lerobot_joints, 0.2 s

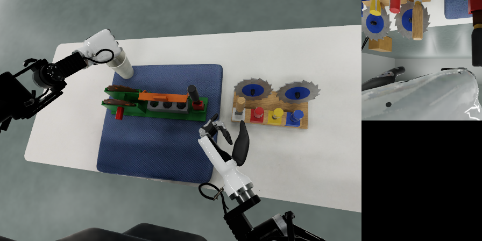R joints 14 -39 31 132 127 31 8, 360 -133 242, 88 -18 -44, 20 98 -1, 55, tips -36 108 225, -28 177 203, -40 120 159, -60 125 150, -80 130 142. L joints -82 34 18 -60 127 -3 -5, 576 285 156, 24 24 -94, 70 -71 0, 15, tips 36 130 220, 32 162 207, 41 123 159, 61 128 151, 82 135 145. Camera 228 -136 745, 22 23 -95, 14 -97 -20
{"right_j1.pos": 14.0, "right_j2.pos": -38.8, "right_j3.pos": 30.7, "right_j4.pos": 131.7, "right_j5.pos": 126.7, "right_j6.pos": 31.3, "right_j7.pos": 8.1, "right_grip.pos": 57, "right_thumb_x.pos": -35.8, "right_thumb_y.pos": 108.3, "right_thumb_z.pos": 224.6, "right_index_x.pos": -28.0, "right_index_y.pos": 177.4, "right_index_z.pos": 203.3, "right_middle_x.pos": -39.5, "right_middle_y.pos": 119.9, "right_middle_z.pos": 158.6, "right_ring_x.pos": -60.1, "right_ring_y.pos": 124.9, "right_ring_z.pos": 150.0, "right_little_x.pos": -80.2, "right_little_y.pos": 129.9, "right_little_z.pos": 142.0, "left_j1.pos": -81.9, "left_j2.pos": 34.0, "left_j3.pos": 18.5, "left_j4.pos": -60.3, "left_j5.pos": 126.6, "left_j6.pos": -2.9, "left_j7.pos": -5.2, "left_grip.pos": 16, "left_thumb_x.pos": 36.2, "left_thumb_y.pos": 130.1, "left_thumb_z.pos": 220.4, "left_index_x.pos": 32.4, "left_index_y.pos": 161.7, "left_index_z.pos": 207.1, "left_middle_x.pos": 41.0, "left_middle_y.pos": 122.8, "left_middle_z.pos": 159.3, "left_ring_x.pos": 61.4, "left_ring_y.pos": 127.9, "left_ring_z.pos": 151.2, "left_little_x.pos": 81.8, "left_little_y.pos": 134.7, "left_little_z.pos": 144.8}

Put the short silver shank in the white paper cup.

{"right_j1.pos": 14.0, "right_j2.pos": -38.8, "right_j3.pos": 30.7, "right_j4.pos": 131.7, "right_j5.pos": 126.7, "right_j6.pos": 31.3, "right_j7.pos": 8.1, "right_grip.pos": 62, "right_thumb_x.pos": -35.9, "right_thumb_y.pos": 109.1, "right_thumb_z.pos": 224.5, "right_index_x.pos": -28.2, "right_index_y.pos": 176.7, "right_index_z.pos": 203.5, "right_middle_x.pos": -39.5, "right_middle_y.pos": 119.9, "right_middle_z.pos": 158.5, "right_ring_x.pos": -60.1, "right_ring_y.pos": 124.9, "right_ring_z.pos": 150.0, "right_little_x.pos": -80.2, "right_little_y.pos": 129.9, "right_little_z.pos": 142.0, "left_j1.pos": -83.7, "left_j2.pos": 35.2, "left_j3.pos": 18.2, "left_j4.pos": -61.8, "left_j5.pos": 126.2, "left_j6.pos": -4.1, "left_j7.pos": -6.1, "left_grip.pos": 22, "left_thumb_x.pos": 36.2, "left_thumb_y.pos": 130.7, "left_thumb_z.pos": 220.2, "left_index_x.pos": 32.5, "left_index_y.pos": 161.1, "left_index_z.pos": 207.0, "left_middle_x.pos": 41.0, "left_middle_y.pos": 122.8, "left_middle_z.pos": 159.3, "left_ring_x.pos": 61.4, "left_ring_y.pos": 127.9, "left_ring_z.pos": 151.1, "left_little_x.pos": 81.8, "left_little_y.pos": 134.7, "left_little_z.pos": 144.8}
